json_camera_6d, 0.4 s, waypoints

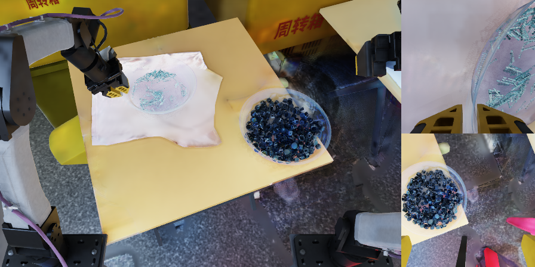R 347 -120 560, -1 7 100, 100 1 1, 92. L -213 -116 837, 39 40 83, 88 -43 -21, 8. Camera 716, 1 -52 -86
{"right": {"position": [0.347, -0.120, 0.560], "rotation": [0.006, -0.997, 0.071, 1.000, 0.007, 0.012], "gripper": 0.092}, "left": {"position": [-0.213, -0.116, 0.837], "rotation": [-0.270, -0.811, 0.520, 0.880, -0.427, -0.208], "gripper": 0.008}}

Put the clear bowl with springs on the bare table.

{"right": {"position": [0.347, -0.119, 0.561], "rotation": [0.006, -0.997, 0.071, 1.000, 0.007, 0.012], "gripper": 0.093}, "left": {"position": [-0.212, -0.131, 0.809], "rotation": [-0.270, -0.820, 0.505, 0.878, -0.425, -0.221], "gripper": 0.000}}
